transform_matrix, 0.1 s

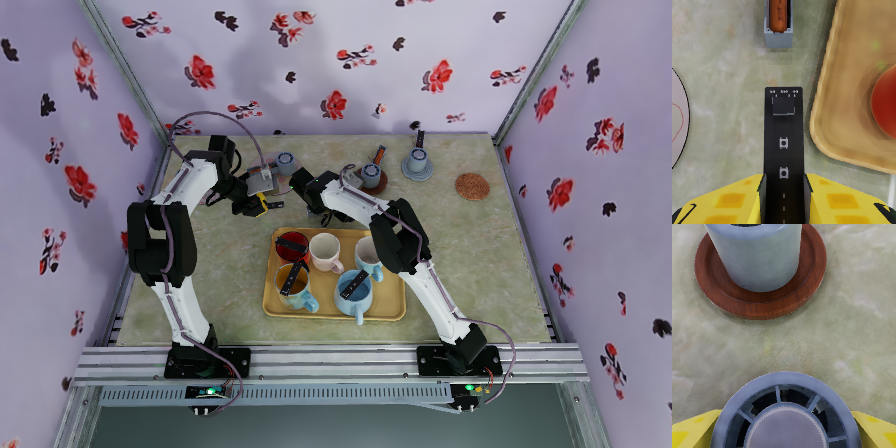R 449 -47 44, 51 -47 -72, -69 -72 -2, 59. L 393 192 113, 12 -51 -85, -98 -20 -2, 19. Camera -168 2 960, 51 -1 -86, -1 -100 1
right matrix: 0.514 -0.690 0.509 0.449 -0.510 -0.723 -0.465 -0.047 0.689 -0.020 -0.724 0.044; gripper: 0.059
left matrix: 0.162 -0.980 0.117 0.393 -0.838 -0.199 -0.508 0.192 0.521 -0.015 -0.853 0.113; gripper: 0.019

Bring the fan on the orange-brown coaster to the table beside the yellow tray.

right matrix: 0.528 -0.690 0.495 0.445 -0.486 -0.723 -0.491 -0.049 0.697 0.018 -0.717 0.040; gripper: 0.018
left matrix: 0.155 -0.983 0.099 0.396 -0.797 -0.184 -0.575 0.184 0.584 0.010 -0.812 0.103; gripper: 0.000
